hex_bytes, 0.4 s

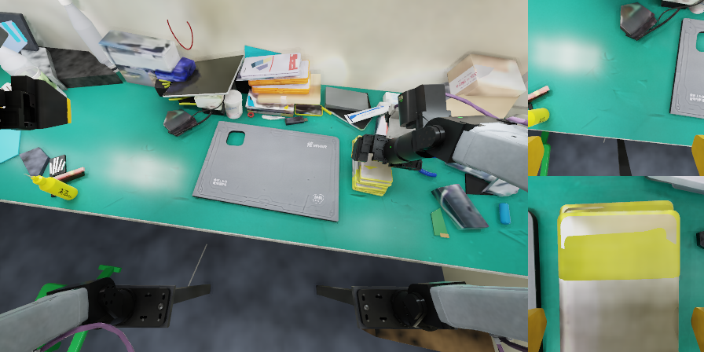R 306 479 291, 8 91 41, 98 0 -18, 92. L -344 240 219, 3 87 49, 100 -2 -2, 92. Camera 552, 0 90 43, 100 0 0

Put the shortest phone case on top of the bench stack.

8AD7FD6B684290A81E002800800800800800800001
